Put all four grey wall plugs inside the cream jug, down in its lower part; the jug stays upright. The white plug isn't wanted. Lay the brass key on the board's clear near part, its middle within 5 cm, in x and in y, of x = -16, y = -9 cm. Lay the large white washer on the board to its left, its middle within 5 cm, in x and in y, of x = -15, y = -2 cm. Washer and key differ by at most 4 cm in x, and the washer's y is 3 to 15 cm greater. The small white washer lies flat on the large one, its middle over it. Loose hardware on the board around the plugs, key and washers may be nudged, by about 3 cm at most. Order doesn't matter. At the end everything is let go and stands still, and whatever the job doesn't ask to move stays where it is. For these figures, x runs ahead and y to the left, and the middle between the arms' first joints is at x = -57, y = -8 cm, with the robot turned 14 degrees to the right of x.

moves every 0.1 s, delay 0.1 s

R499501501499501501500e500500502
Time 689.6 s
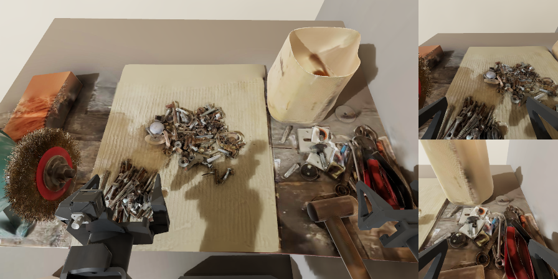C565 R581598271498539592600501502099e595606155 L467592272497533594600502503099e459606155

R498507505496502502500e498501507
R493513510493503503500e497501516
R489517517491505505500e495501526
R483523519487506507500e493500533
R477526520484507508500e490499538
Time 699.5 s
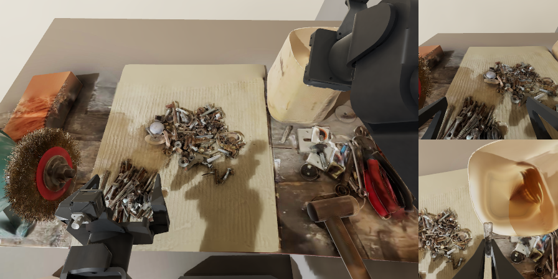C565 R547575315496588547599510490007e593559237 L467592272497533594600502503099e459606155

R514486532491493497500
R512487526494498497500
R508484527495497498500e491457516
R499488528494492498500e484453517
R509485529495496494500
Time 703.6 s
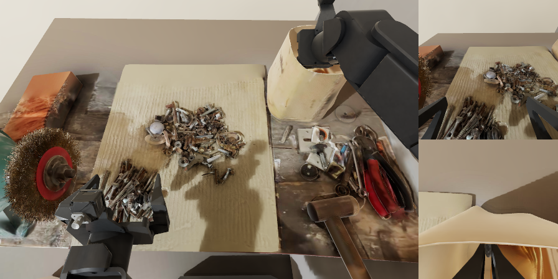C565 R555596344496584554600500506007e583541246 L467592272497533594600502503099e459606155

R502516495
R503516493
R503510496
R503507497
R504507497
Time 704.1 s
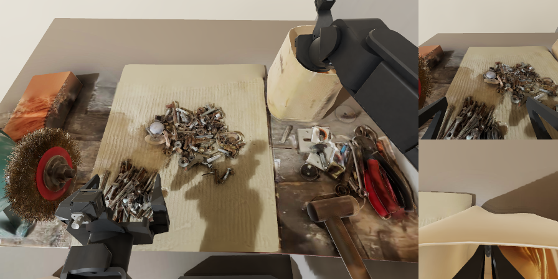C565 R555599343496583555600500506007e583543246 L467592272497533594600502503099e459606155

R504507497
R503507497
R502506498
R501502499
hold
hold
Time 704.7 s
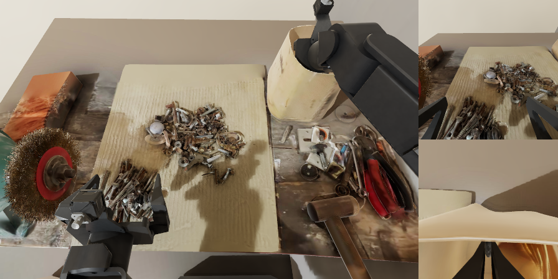C565 R555600343497584554600500506007e583544245 L467592272497533594600502503099e459606155

R501499500500500500517
R501498500500500500517
R501496500500500500511
R501495500
R500491503499500500500
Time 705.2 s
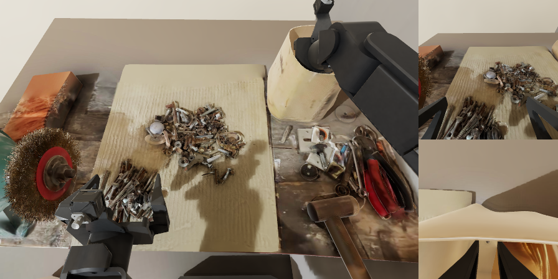C565 R555600343497584554600500506022e583543245 L467592272497533594600502503099e459606155

R499489505498500499500
R500483505496501499500
R496476505496501500500
R495473503495500500500
R497476499493500500500
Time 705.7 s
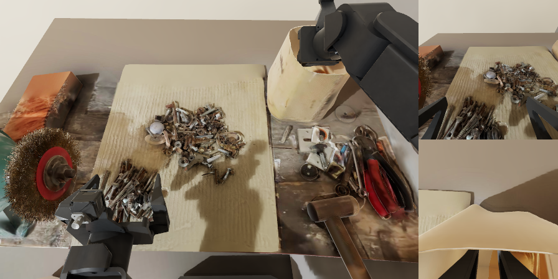C565 R556594343498587549600499506022e580537247 L467592272497533594600502503099e459606155

R500474496492501500500
R499470494492501500500
R499462493492500500500
R499453493491499500500
R495448486497501501500
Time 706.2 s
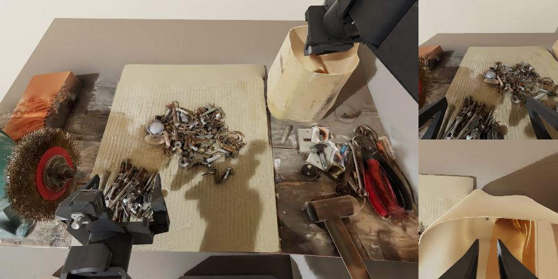C565 R555584337499595531600500506022e580531248 L467592272497533594600502503099e459606155

R491450478502504501500
R480472472507501501500
R469493468509500501500
R466499467508499501500
R476496479506497501500e510502498
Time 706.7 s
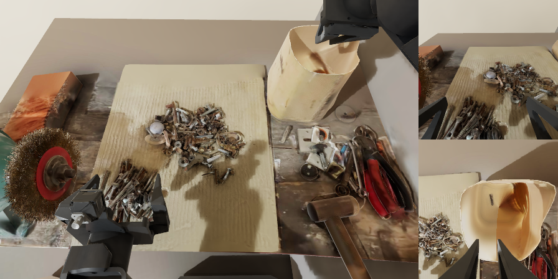C565 R549570326499594534600503495022e591536246 L467592272497533594600502503099e459606155

R484496482507500500500e512496499
R492494480511505496500
R477496472511502500500
R477516469511502499500
R486531472512504498500e502521493
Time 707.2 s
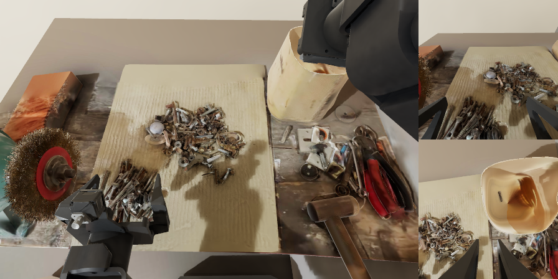C565 R541568315502587549599505488022e594541244 L467592272497533594600502503099e459606155

R491528479507502499500e503511496
R502524488507502497500
R511526496511505498500
R512539492509505497500
R512546490506506497500
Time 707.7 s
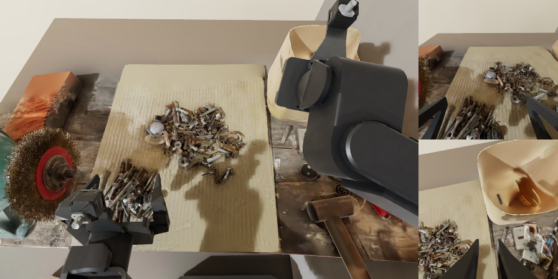C565 R540581309509575565598505481022e594552240 L467592272497533594600502503099e459606155

R512539494508506498500
R511535496509507498500
R506527494503504499500
R501530494501503499500e488529481
R504528500506505498500e485533477
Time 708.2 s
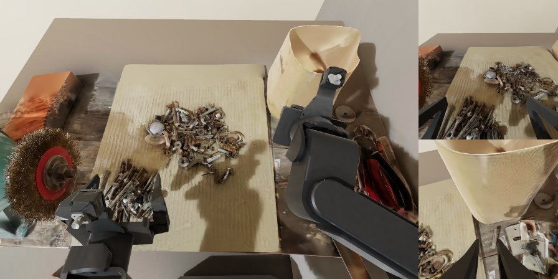C565 R547597306519564575596504473022e593570230 L467592272497533594600502503099e459606155

R505542494503506500500
R503540491499504499500
R502529495497503500500
R500517502
R498517501
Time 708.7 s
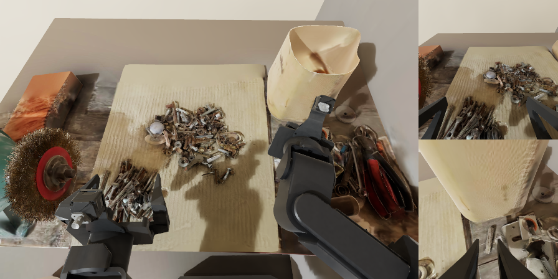C565 R549609306524558578594504467022e589581222 L467592272497533594600502503099e459606155

R499522497
R498521495497501500500
R498517497
R496512499
R497513498
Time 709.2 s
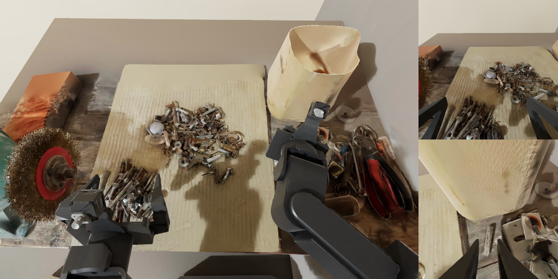C565 R550614306525558578594504467022e588584219 L467592272497533594600502503099e459606155

R497514497
R497515496498501501500
R497511497
R496508498
R496506498
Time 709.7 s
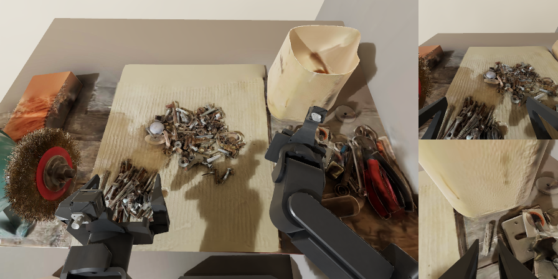C565 R550618306526558577594504466022e586585218 L467592272497533594600502503099e459606155

R496505499
R496505498
R496505498
R497503499
R498503499
R499502499
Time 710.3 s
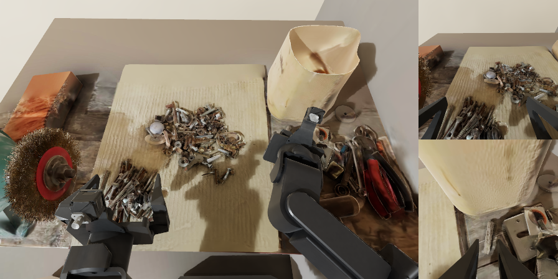C565 R550618306525559577594504466022e586585218 L467592272497533594600502503099e459606155

hold
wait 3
R501501504
R503502509500501500500
R505507509
R505509507
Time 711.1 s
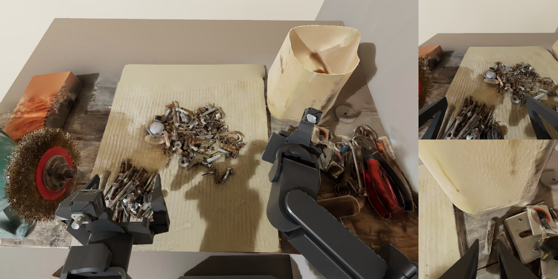C565 R549621306525560576594504466022e585585218 L467592272497533594600502503099e459606155

R504508505
R503504504500502500500
R502504502
R500504502
R501503501
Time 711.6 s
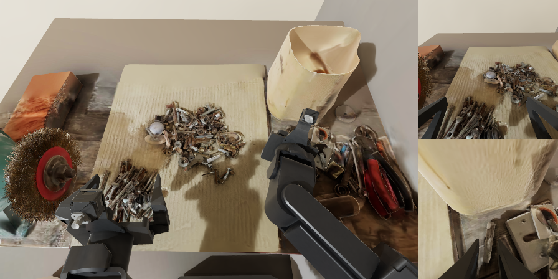C565 R550624308526559576593504464022e583586218 L467592272497533594600502503099e459606155

R502505500
R501505500
R501506500
R501505500
R501503500
